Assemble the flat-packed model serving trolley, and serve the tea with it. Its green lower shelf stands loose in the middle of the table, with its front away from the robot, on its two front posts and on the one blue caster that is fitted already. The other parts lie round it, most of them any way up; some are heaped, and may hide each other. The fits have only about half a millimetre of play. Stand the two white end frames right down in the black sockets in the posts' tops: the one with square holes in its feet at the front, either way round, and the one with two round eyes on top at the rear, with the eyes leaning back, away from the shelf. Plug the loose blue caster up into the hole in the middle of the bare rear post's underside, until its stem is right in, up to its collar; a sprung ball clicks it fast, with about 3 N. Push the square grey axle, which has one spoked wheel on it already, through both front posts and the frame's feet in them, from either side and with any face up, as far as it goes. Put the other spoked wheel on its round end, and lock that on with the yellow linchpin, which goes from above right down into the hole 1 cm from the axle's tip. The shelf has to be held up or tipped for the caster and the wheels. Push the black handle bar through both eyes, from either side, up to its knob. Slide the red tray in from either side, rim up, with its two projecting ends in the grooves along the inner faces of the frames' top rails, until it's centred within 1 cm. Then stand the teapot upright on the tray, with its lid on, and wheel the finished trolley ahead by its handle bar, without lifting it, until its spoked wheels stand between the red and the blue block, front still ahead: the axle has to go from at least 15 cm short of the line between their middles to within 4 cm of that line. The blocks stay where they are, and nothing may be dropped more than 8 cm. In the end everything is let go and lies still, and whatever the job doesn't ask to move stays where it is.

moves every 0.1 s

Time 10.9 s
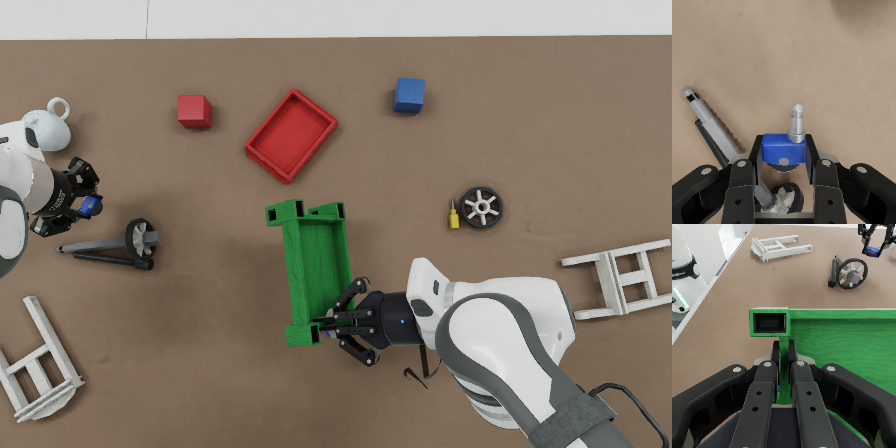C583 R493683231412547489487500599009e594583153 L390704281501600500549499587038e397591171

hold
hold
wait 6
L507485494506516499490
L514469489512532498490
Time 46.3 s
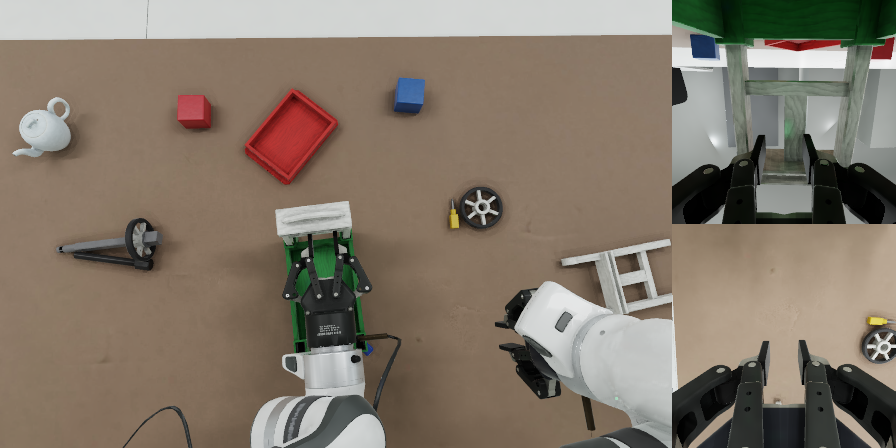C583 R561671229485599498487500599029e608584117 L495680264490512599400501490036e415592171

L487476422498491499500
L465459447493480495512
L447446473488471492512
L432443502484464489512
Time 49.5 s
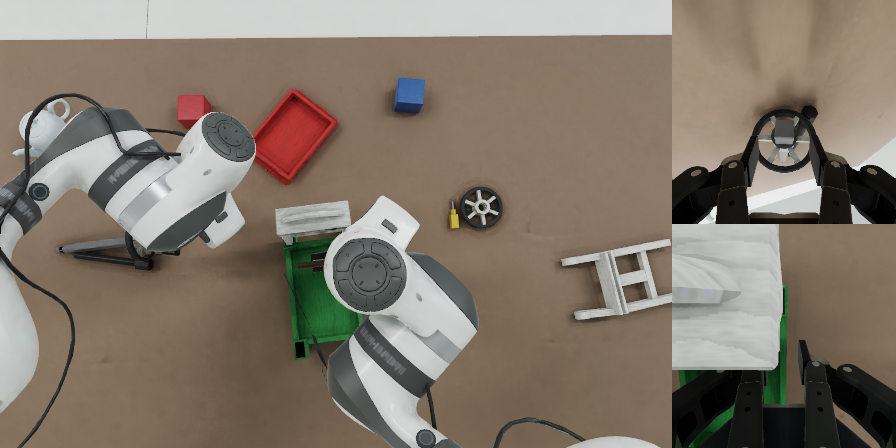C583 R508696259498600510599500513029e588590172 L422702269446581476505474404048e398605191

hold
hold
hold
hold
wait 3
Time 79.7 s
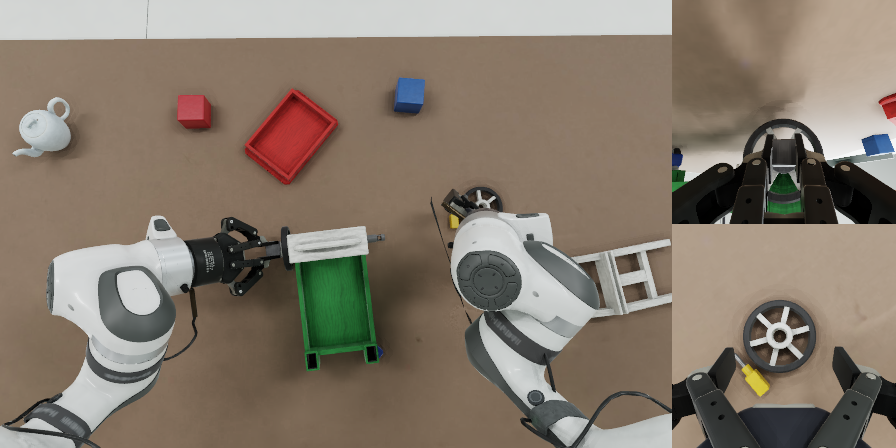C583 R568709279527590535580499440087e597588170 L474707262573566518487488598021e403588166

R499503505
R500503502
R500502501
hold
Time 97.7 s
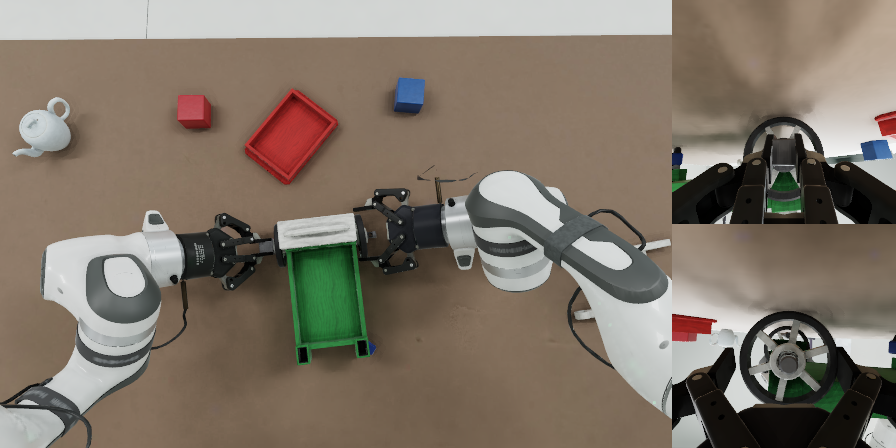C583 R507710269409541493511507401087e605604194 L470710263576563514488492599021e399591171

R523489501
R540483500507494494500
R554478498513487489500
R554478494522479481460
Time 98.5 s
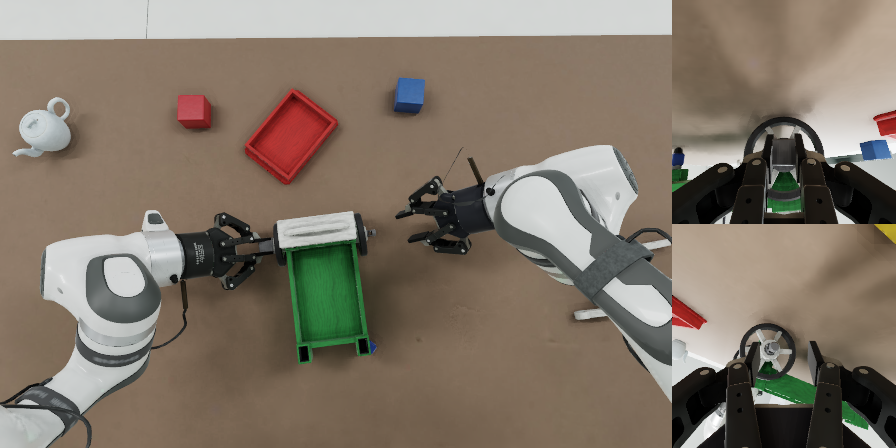C583 R530705272429570487547532417047e606595184 L470710264576563515488492599021e399591171

R533493487537467471485
R536496485537466470500
R539496483536466470500
R541494483536466469500
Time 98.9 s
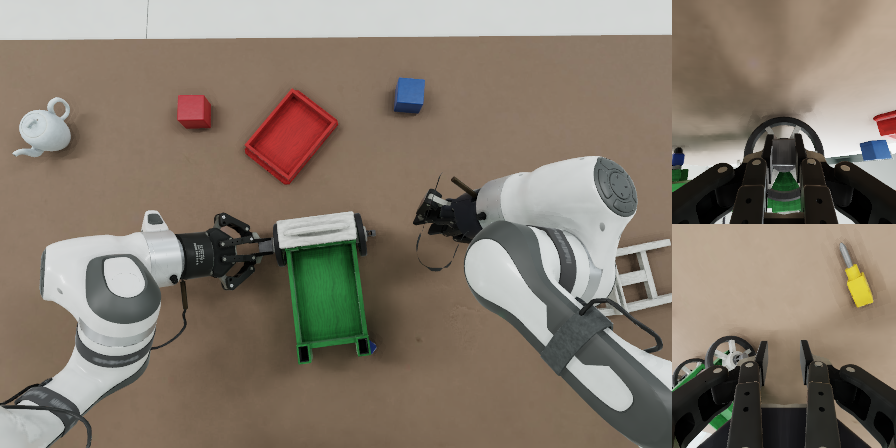C583 R540703273460592501583537458032e600589172 L470710263576563515488492599021e399590171

R542493482536467469500
R543493482536467469500
R543494482535467470500
R538507487529471474500
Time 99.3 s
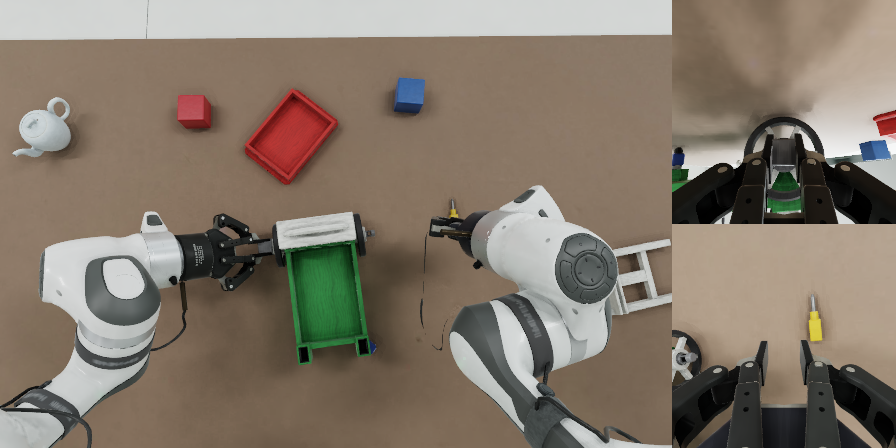C583 R550702273484595528599517499032e597585162 L470710263576564515487492599021e399590170

R531518492523477479500
R522521494514486486500
R515516495507493493500
R509509496502497498500
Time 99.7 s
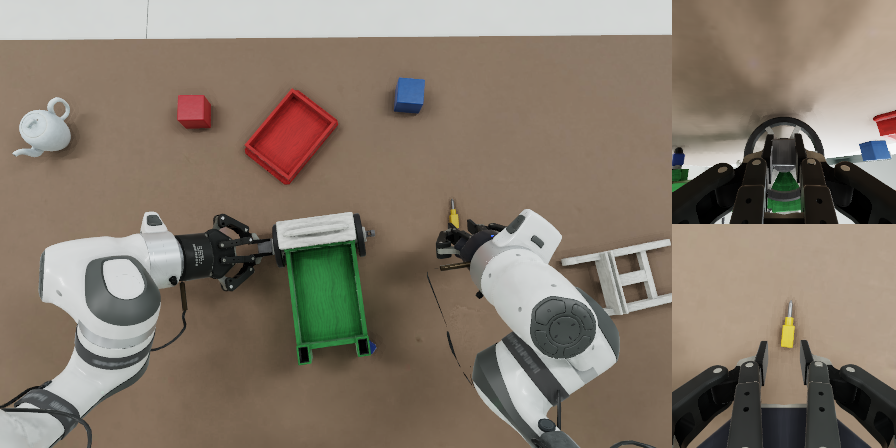C583 R556706273493591541599501516032e598584160 L470710263576564515487492599021e399590170

R505504497
R504503497
R504503496
R504503496
R504503496
R504502496
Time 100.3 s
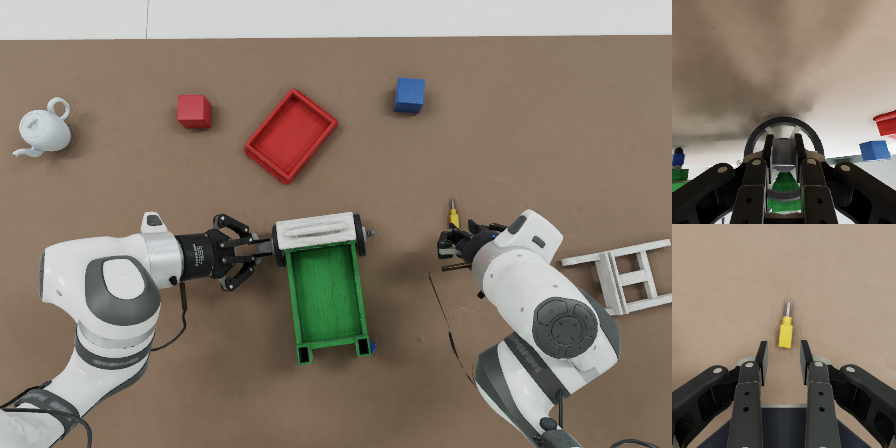C583 R557707272492591541599501516032e598584161 L470710263576564515487492599021e399590170

R502501497
R501500498
hold
R499498499
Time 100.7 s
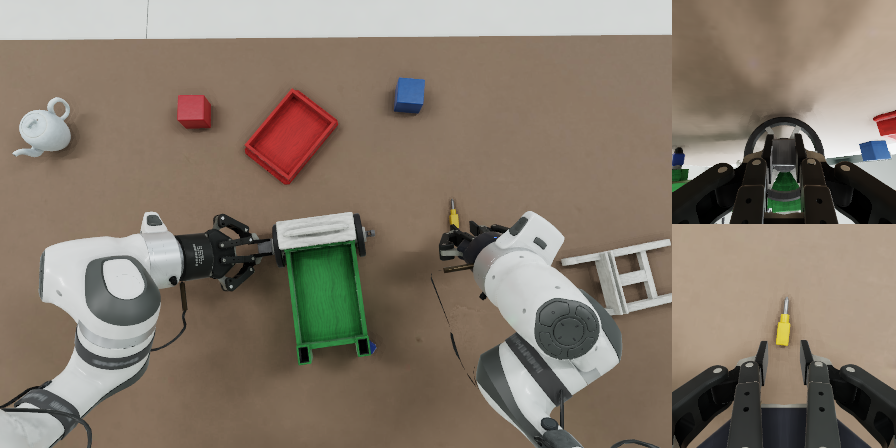C583 R557708272492591541599501516032e598584161 L470710263576564515487492599021e399590170

R499498499
R500498499
R501498500
R501498500
R501498500
R501498500
R501498499
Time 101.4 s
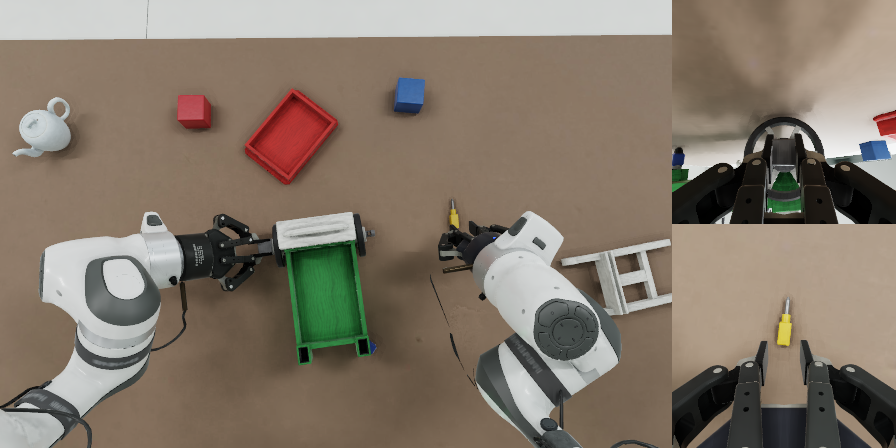C583 R557708272492591541599501517032e598584160 L470710263576564515487492599021e399590170

hold
hold
hold
hold
hold
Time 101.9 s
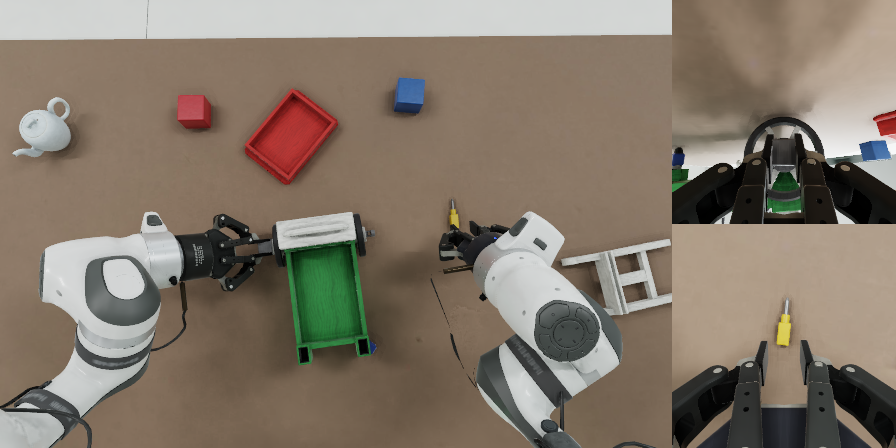C583 R557707272492591542599500517032e598584160 L470710263576564515487492599021e399590170

hold
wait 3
R498509504500505500500
R497517508500510500500
R497524511500511500500
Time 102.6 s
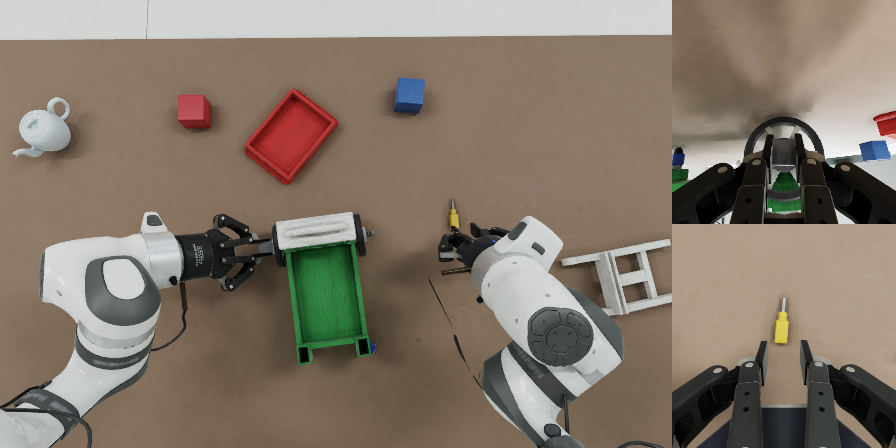C583 R558708271495590543599499512032e599584161 L470710263576564515487492599021e399590170

R495529516499508501500
R494527519498505501500
R494524520498503502500
R494518518
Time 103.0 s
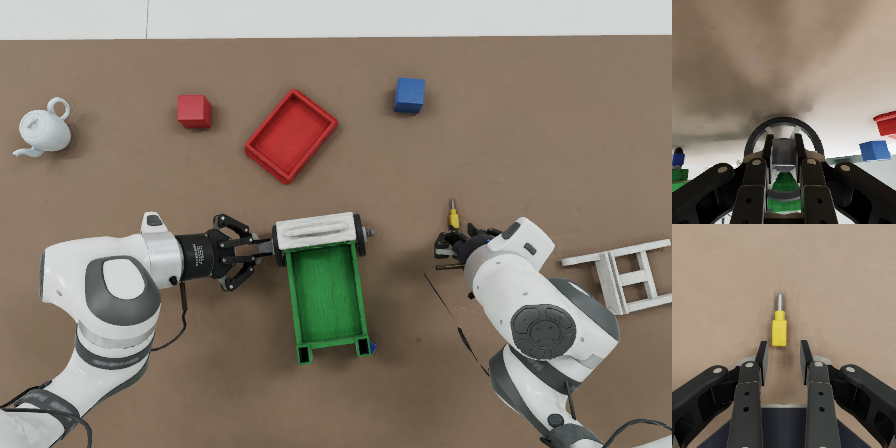C583 R558714272497590543600499508032e599586166 L470710263576564515487492599021e399590170

R494513515
R494509513
R494507511
R494507511
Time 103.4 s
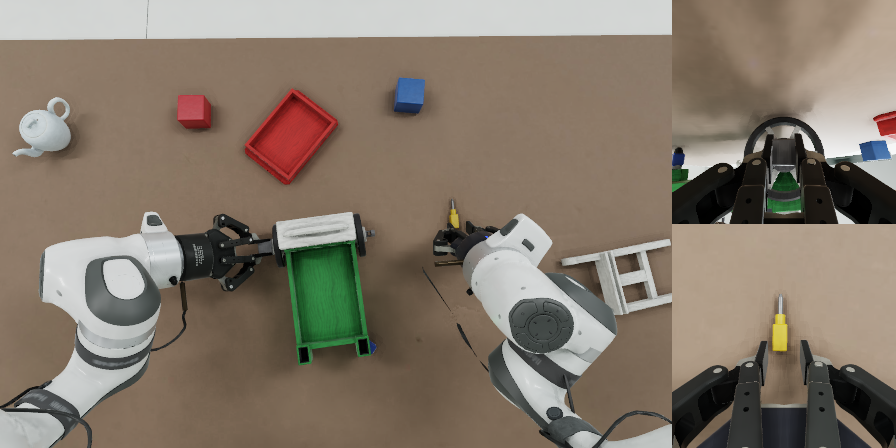C583 R557715273497591542600500508032e600587168 L470710263576564515487492599021e399590170

R495507511
R496507510500501500468
R497506508499501500468
R498504504499500500469
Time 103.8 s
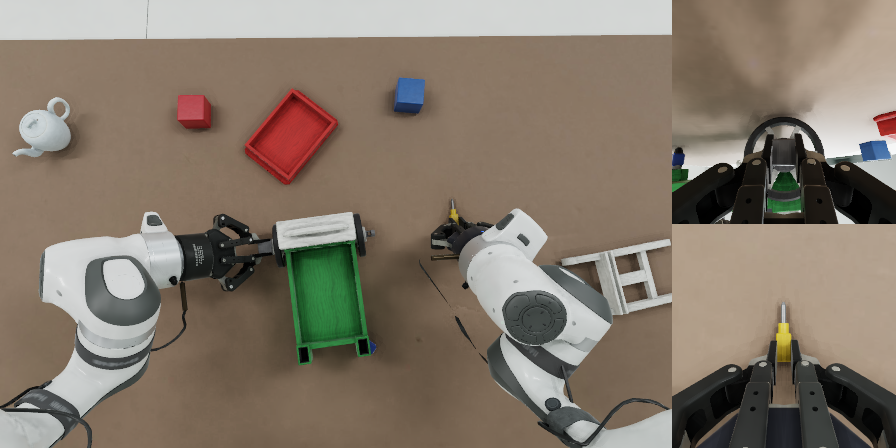C583 R556716275497590542600500507015e600588171 L470710263576564515487492599021e399590170

R499501502500500500485
R500501498500500500487
R501501496500500499487
R501501496500500500487
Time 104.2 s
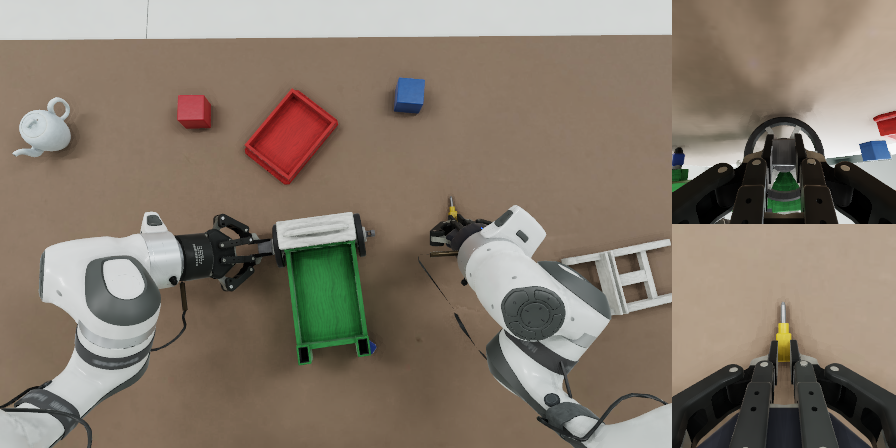C583 R556716277497590543600500507013e600589172 L470710263576564515487492599021e399590170

R501501496
R501501496
R501501496
R501501496
R501492496
R501483496
R501467496
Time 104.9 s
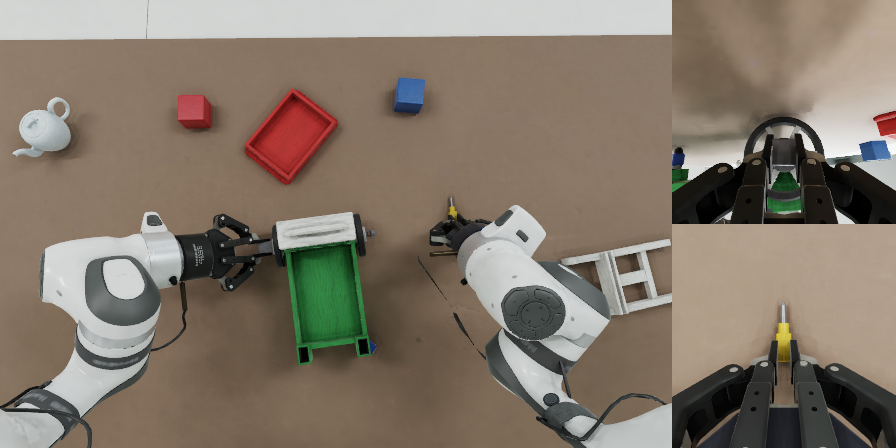C583 R556716277496591542600501506013e600588171 L470710263576564515487492599021e399590170

R501451496
R504454496
R507464494502499497490
R509479493
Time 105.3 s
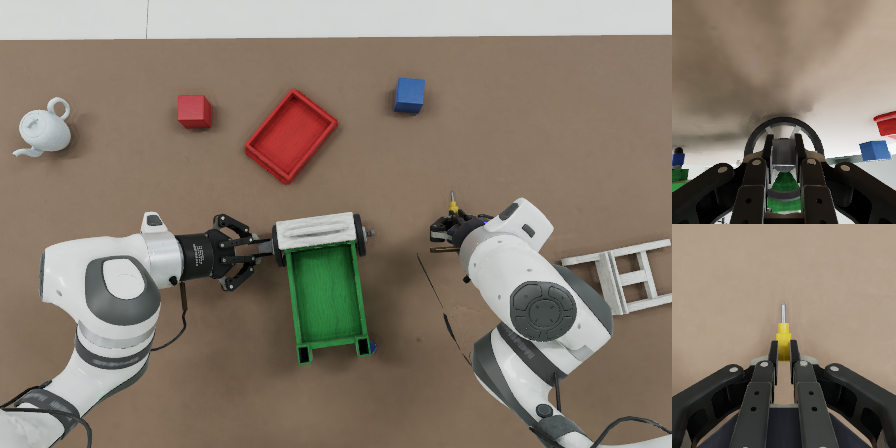C583 R554706277497591542600501506013e599586165 L470710263576564515487492599021e399590170

R509489493
R507493495
R506493496
R505492497
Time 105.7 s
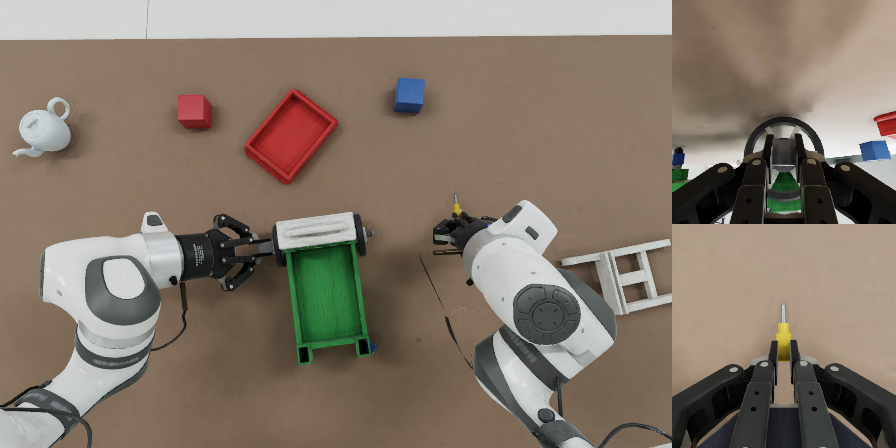C583 R556706276497591542600500506013e598585163 L470710263576563515487492599021e399590170

R503492498
R502494498
R500497499
hold
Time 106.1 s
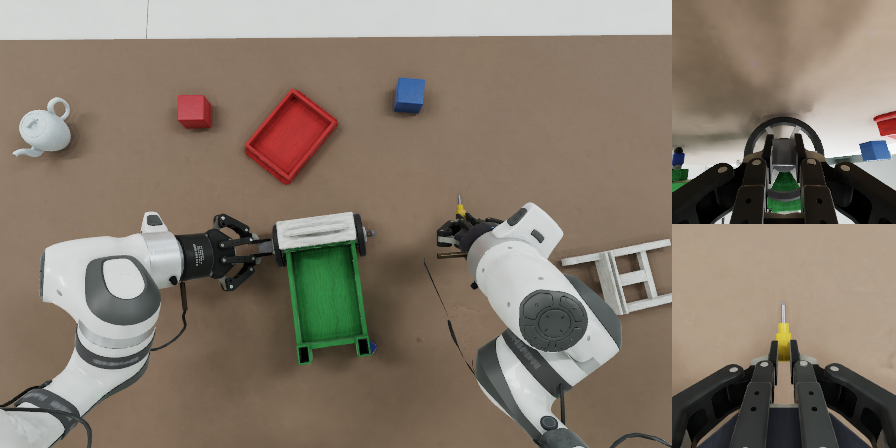C583 R556704276498590543600499507013e598584161 L470710263576563515487492599021e399590170

hold
R499502501
R499501502
R499501502
R499501502
R499501502
R499501502
R499501502
R499501502
R499501502
R499501502
R499501502
R499501502
R499501502
R491498501492507507490
R488497499490509509490
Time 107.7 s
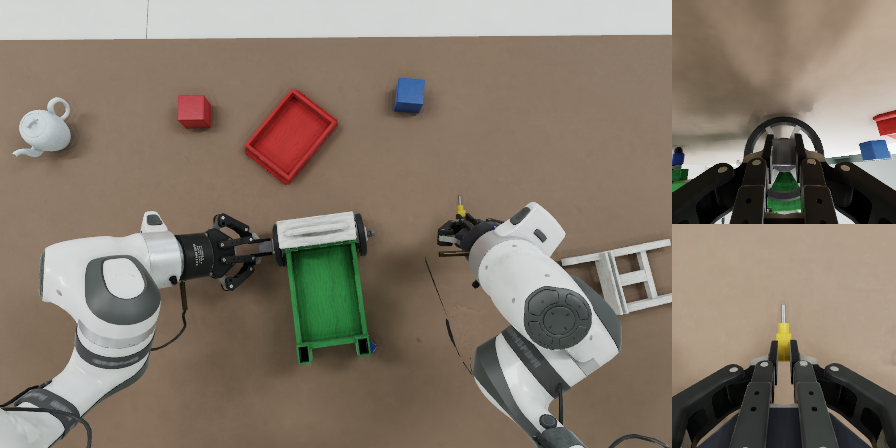C583 R556704275496591542600502505013e598584160 L470710263576563515487492599021e399590170

R478492497481515515490
R469488495475521519490
R462484494470525523490
R458483495468527525490
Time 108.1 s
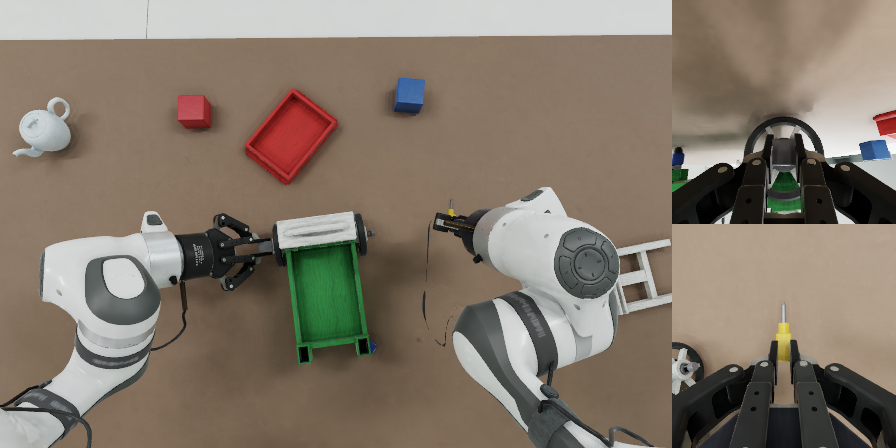C583 R549700273483596520595522478013e598585162 L470710263576563515487492599021e399590170

R457484496466527526490
R458485497465528527490
R459485498465529527490
R460485498464530527490
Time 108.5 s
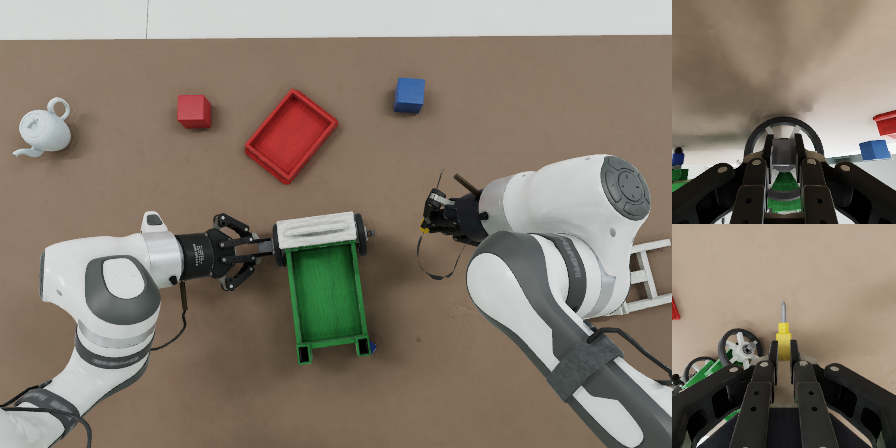C583 R538695272457590498575534443013e600588170 L470710263576563515487492599021e399590170

R460483496464530527490
R460482494464529527490
R460480493464528527490
R460479492464528527490
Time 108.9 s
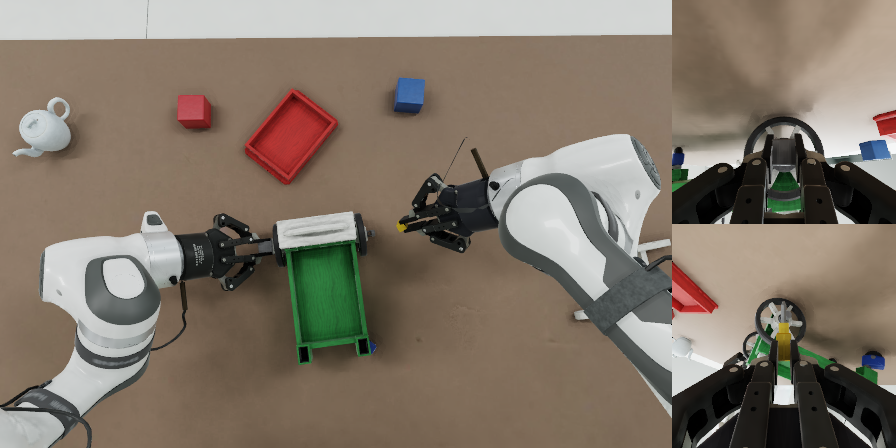C583 R527691271430570488542528414013e603591177 L470710263576563515487492599021e399590170

R460478491463527527490
R466493491468523523490
R472509489472518518490
R481513487481510511490
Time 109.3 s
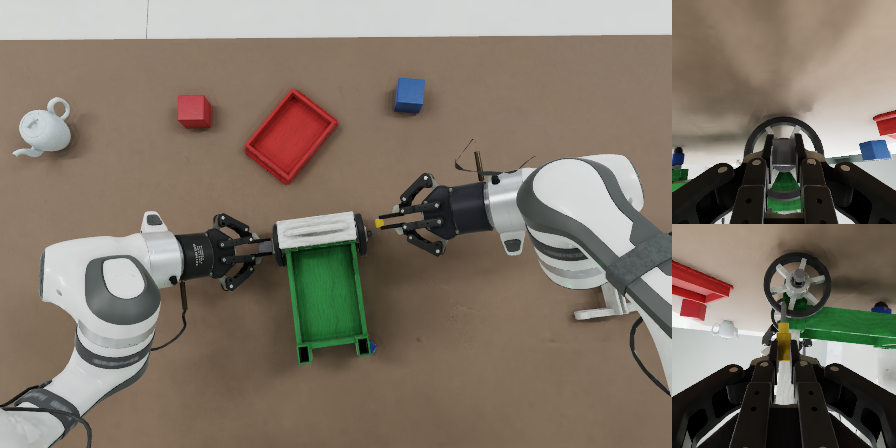C583 R519690272413548491514508401013e605594181 L470710263576563515487492599021e399590170

R488509488488504506490
R492501491493501502490
R494495492495500501490
R494493492496500500490
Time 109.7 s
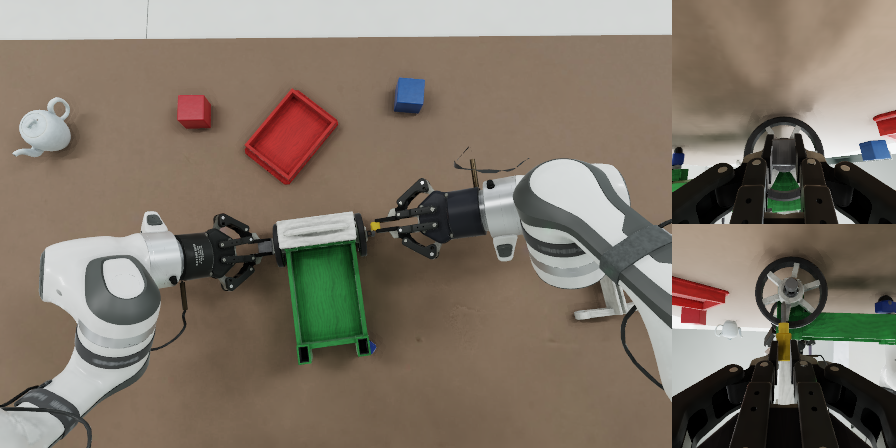C583 R517693271411544491512503401013e606595184 L470710263576563515487492599021e399590170

R494493492496500500490
R495494493
R498495494
R501497496
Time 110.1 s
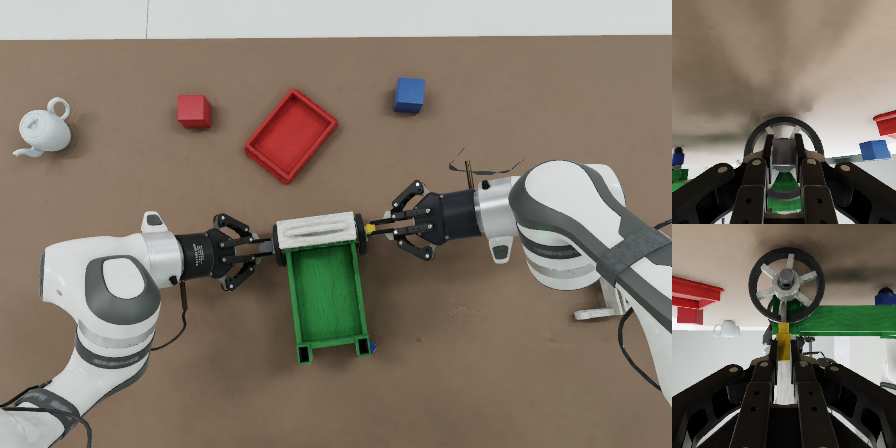C583 R515692270411543490511500401013e606595184 L470710263576563515487492599021e399590170

R502497497
R502498497
R502500496
R502501496
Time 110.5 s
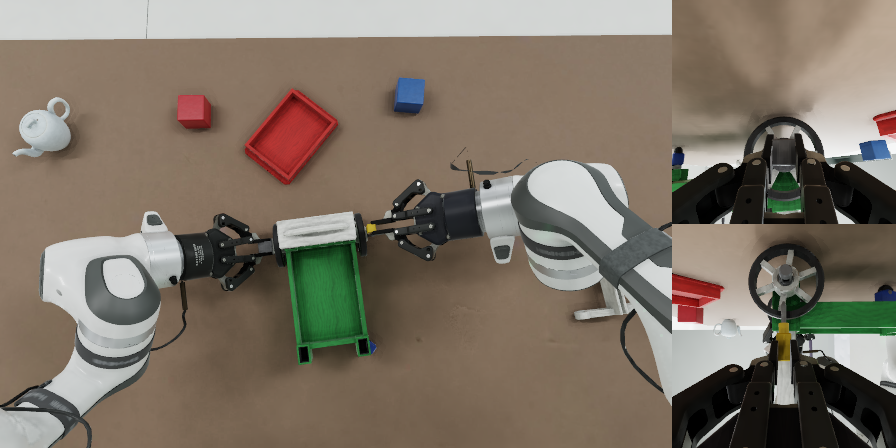C583 R516691270411543490511500401013e606595183 L470710263576563515487492599021e399590170

R501502497
R501502498
hold
hold
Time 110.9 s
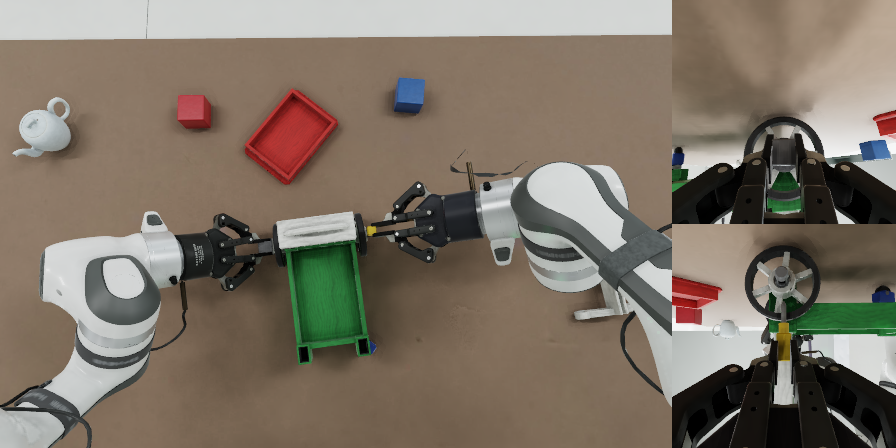C583 R516691269411544489511499401013e606595183 L470710263576563515487492599021e399590170

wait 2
R501503500
R501506501501500501490
R501507501
R501509501502500502490
R501510503502500503490
R500510504502500503490
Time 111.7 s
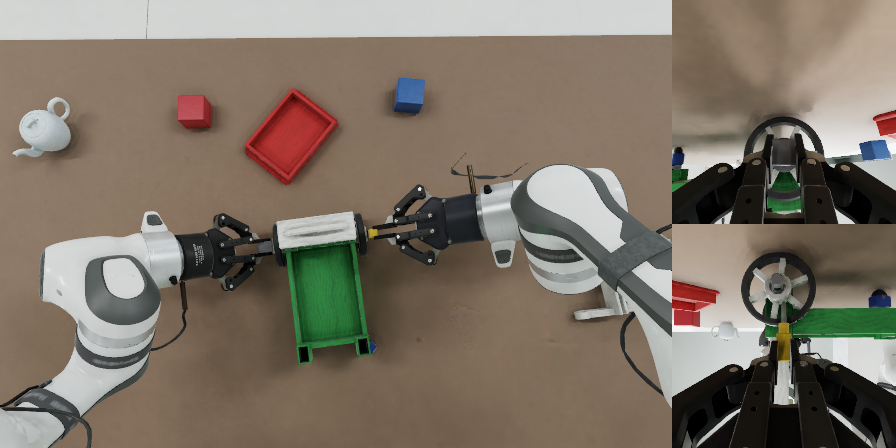C583 R517693268411544489512500401013e606595183 L470710263576563515487492599021e399590170

R499508505501501503490
R497506506501501503490
R497505506501501503490
R497505506501500503490
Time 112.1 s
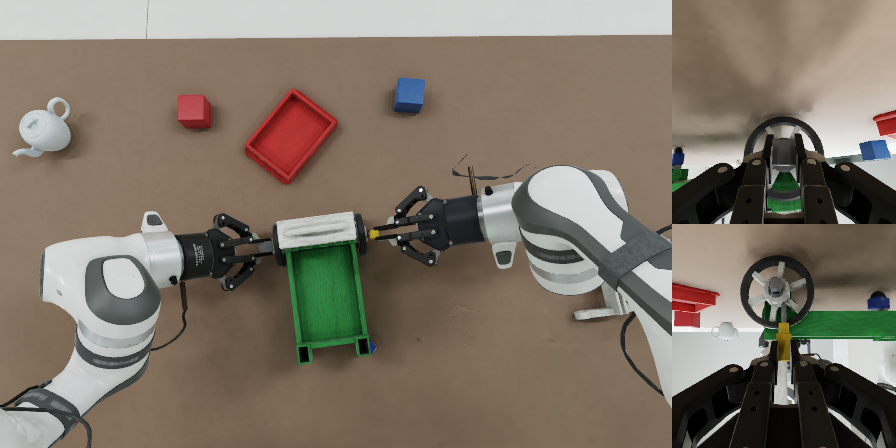C583 R517693268411544489512500401013e606595183 L470710263576563515487492599021e399590170

R497505506501500503490
R497505506
R497503506
R497501506
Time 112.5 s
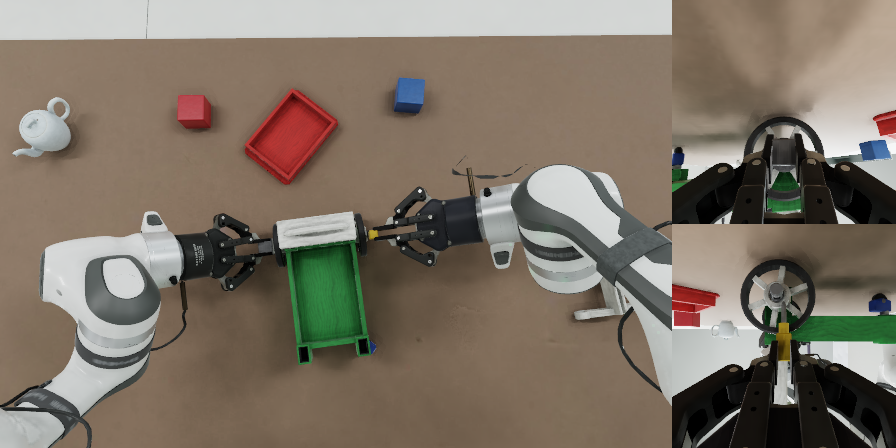C583 R517695268410542489512500401013e607596185 L470710263576563515487492599021e399590170

R498501506
R498502505
R498505503
R499507501
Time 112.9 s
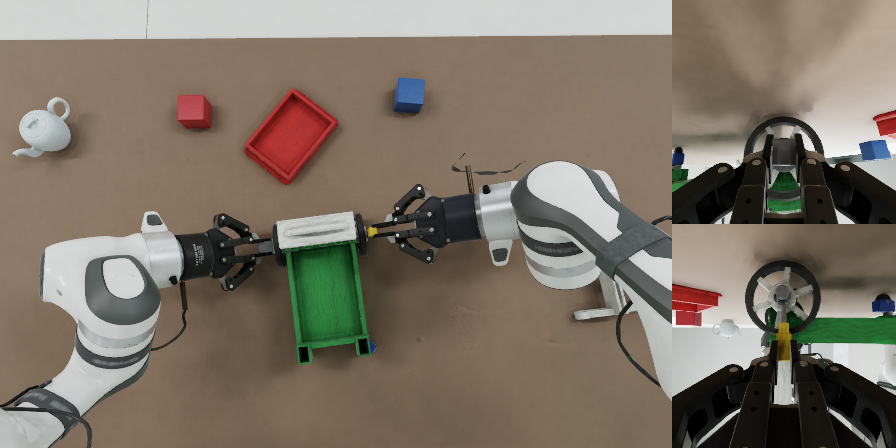C583 R516696269409541490512501401013e607597186 L470710263576563515487492599021e399590170

R499506501
R499504501
R499505501
R499508501
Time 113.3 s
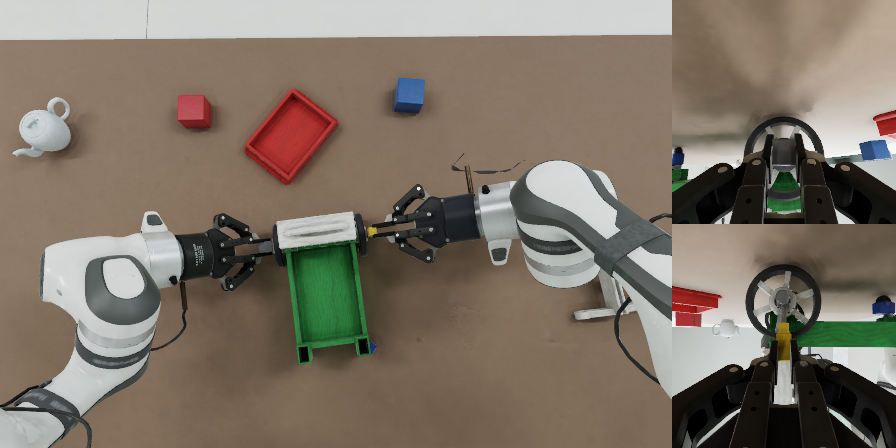C583 R517697269409540489512501401013e608597187 L470710263576563515487492599021e399590170

R499508500
R499511500
R499512500
R499511500
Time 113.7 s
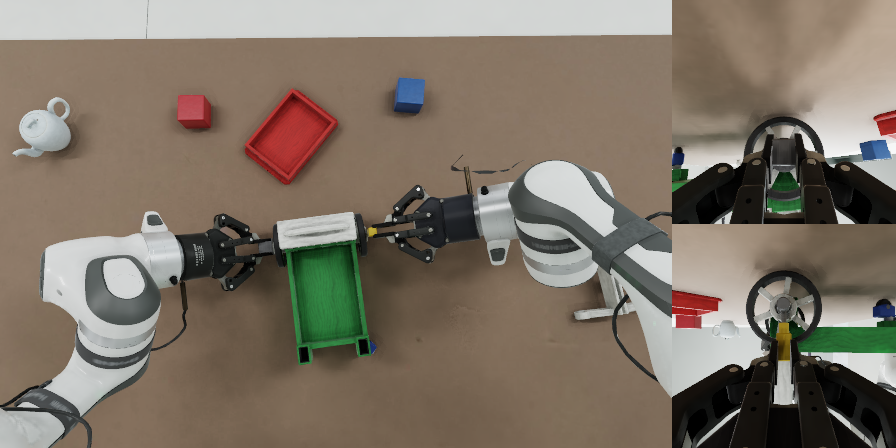C583 R517698269409540489512501401013e608598188 L470710263576563515487492599021e399590170

R499512500
R499512500
R499511500
R499509500
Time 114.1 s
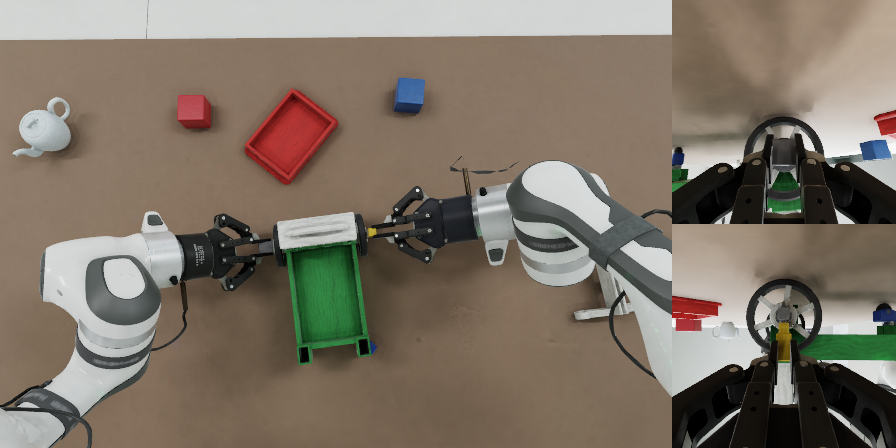C583 R517700269409539489512501401013e608599189 L470710263576563515487492599021e399590170

R498507500
R499505500
R499505500
R499505500
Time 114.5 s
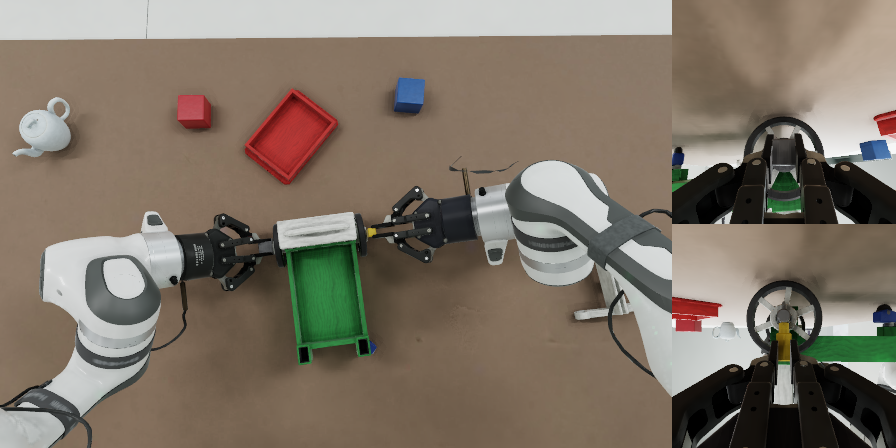C583 R516701269409539489512501401013e608600190 L470710263576563515487492599021e399590170

R499505500
R500505500
R500505499
R500505499
R500503500500500499490 L501499499
R500500500 L502499499
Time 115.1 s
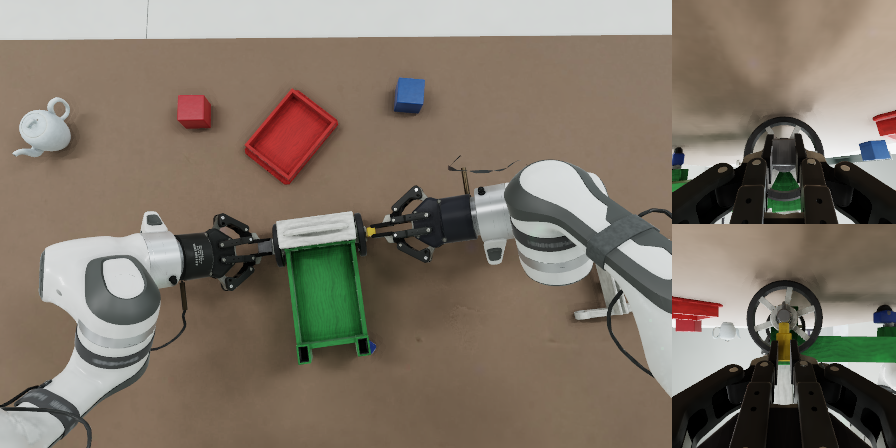C583 R516701269409540489512501401013e608600190 L470710263576563515487492599021e399590170

R500500500500500500515 L502499499
R500500500500500500515 L502499499
R500500500500500500515 L502499499
R500500500500500500507 L502499499
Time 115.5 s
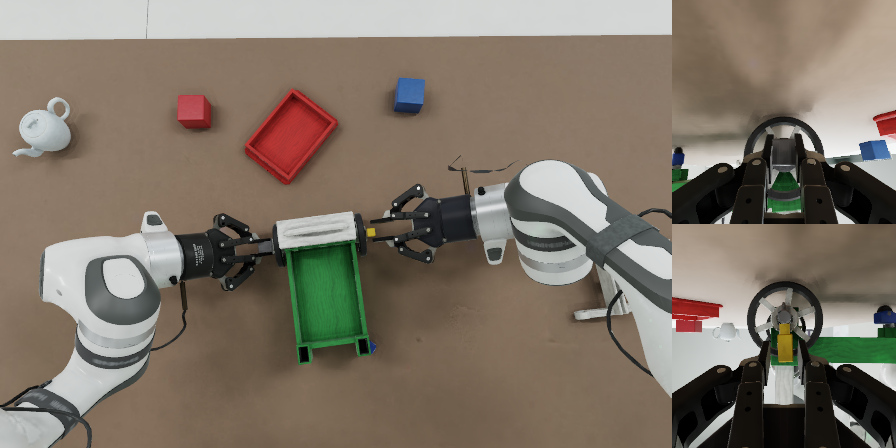C583 R516701269409540490512501401028e608600190 L470710263576563515487492599021e399590170

L502499499
L502499499
hold
hold
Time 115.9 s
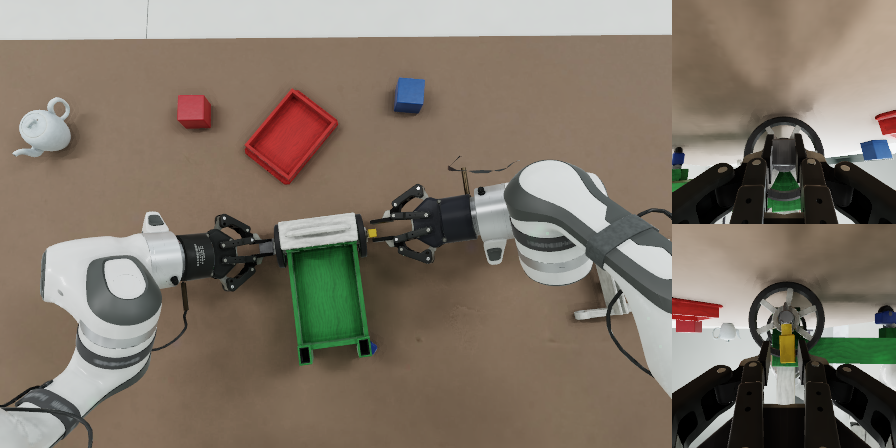C583 R516701270409540490512501401028e608600190 L470710263576563515488492599021e399590170

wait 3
R511494501
R522490502
R542482501505493497500
R558475496510486494500
R566473489518475487514
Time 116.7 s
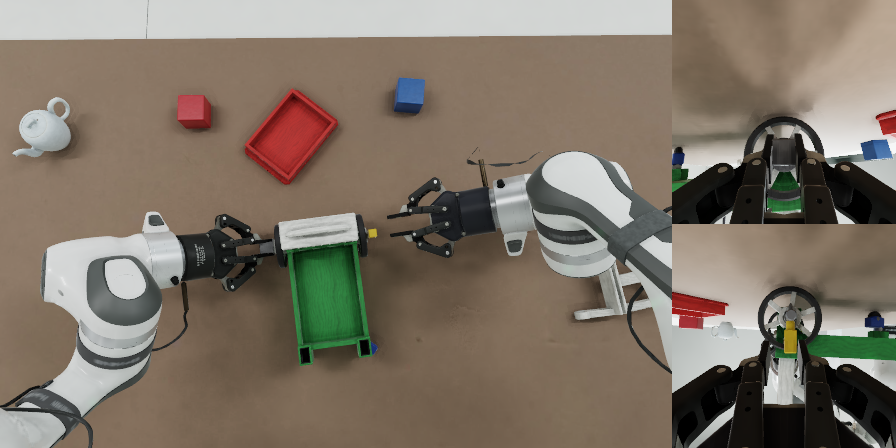C583 R524700272410541488516505401028e609599189 L470710263576563515488492599021e399590170

R567474483524467482514
R562477479527462480513
R558479477528459479500
R558483477527457479500
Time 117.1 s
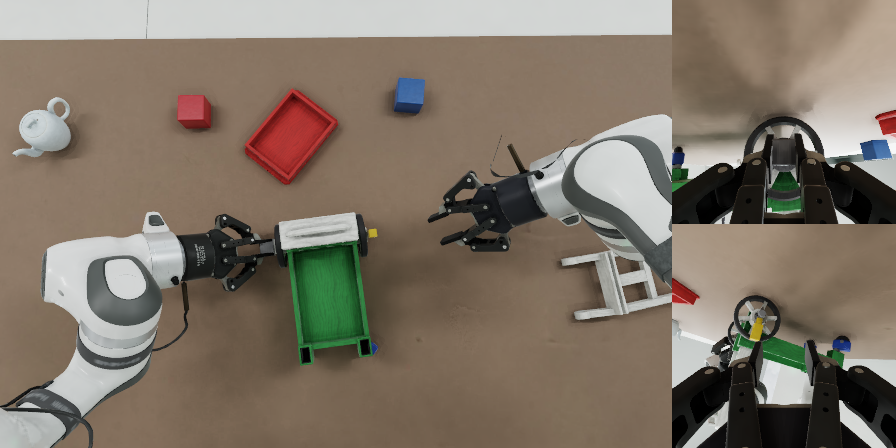C583 R542693269426561473550525417042e610595183 L471710263576563515487492599021e399590170

R561487477526455480500
R563490478523454481500
R564492478521453481500
R564493479518452482500
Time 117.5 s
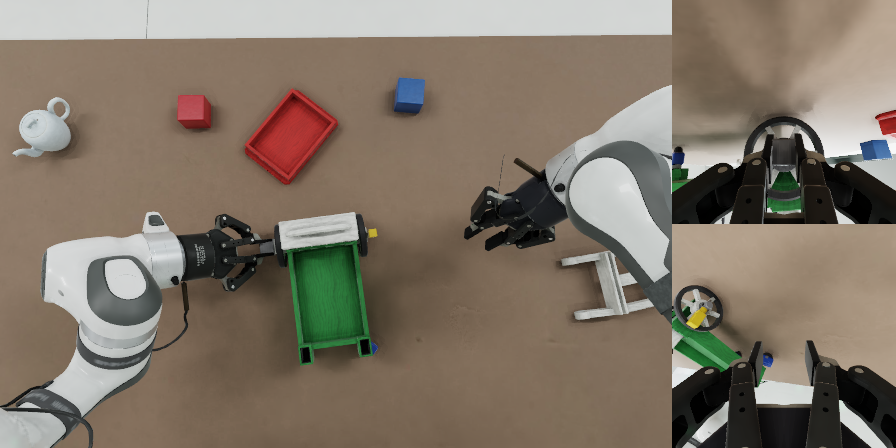C583 R558691265453581465585531459042e608592178 L470710263576563515487492599021e399590170

R564494479517451482500
R565495478514450482500
R566496477512449482500
R567499475509449481500
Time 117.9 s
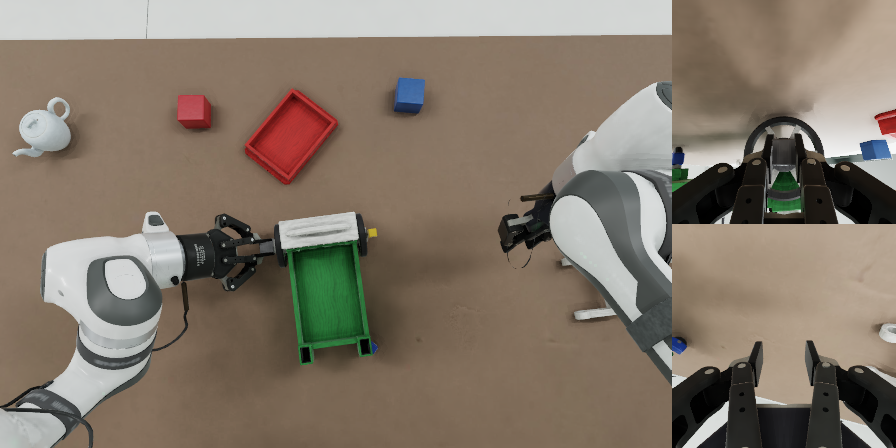C583 R577690262489593466596519520042e605589173 L470710263576563515487492599021e399590170

R568501472508448481500
R568503472506448481500
R568505473505448481500
R569506473503448480500
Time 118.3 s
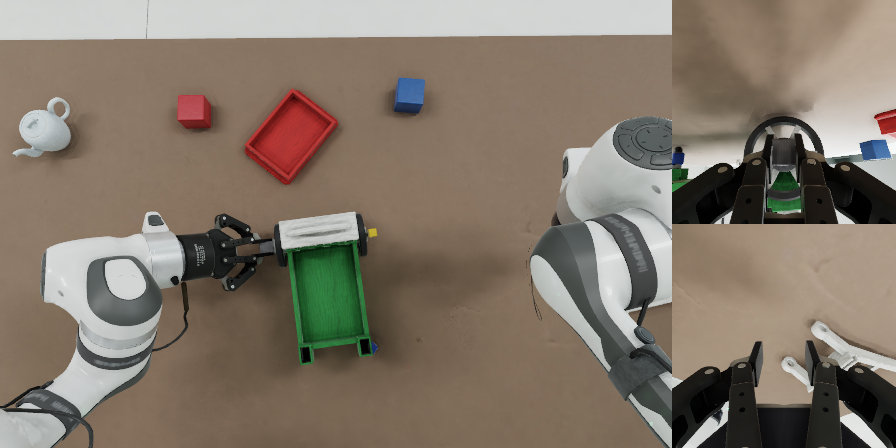C583 R593692258519595474573504568042e602586165 L470710263576563515487492599021e399590170

R569507473501448479500
R569509473499448478500
R569510473497449478500
R569512473495449478500
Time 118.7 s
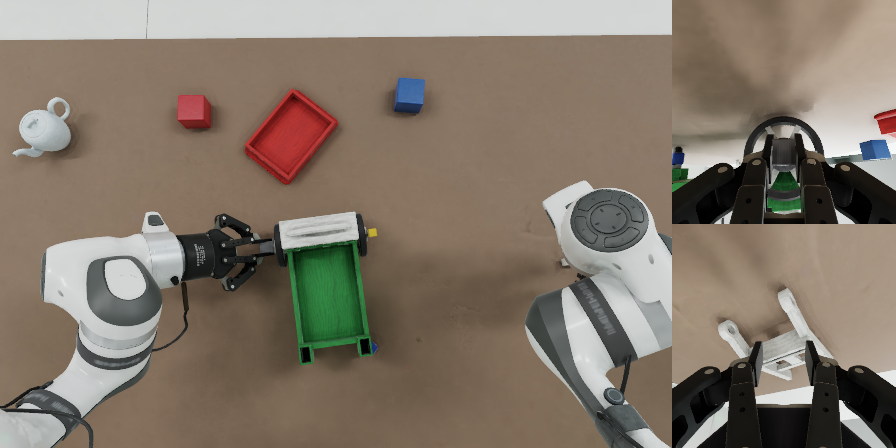C583 R611697255546589492527495596042e600583156 L470710263576564515487492599021e399590170

R569513473494450478500
R564519477495460482500
R560525480497471486500
R543518484498483491500
